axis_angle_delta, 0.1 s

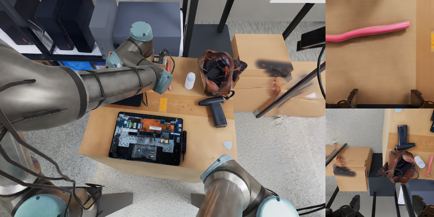R 377 -365 445, 50 -2 -86, 1 100 -1, 88. L 559 69 9, 0 0 -100, -99 11 0, 87. Camera 73 -8 769, 41 0 -91, 1 -100 0

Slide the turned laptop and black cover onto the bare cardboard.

right gripper: 8.8
left position: 0.0 -0.5 5.4; rotation: -0.58 -0.63 0.52 0.3; gripper: 8.6
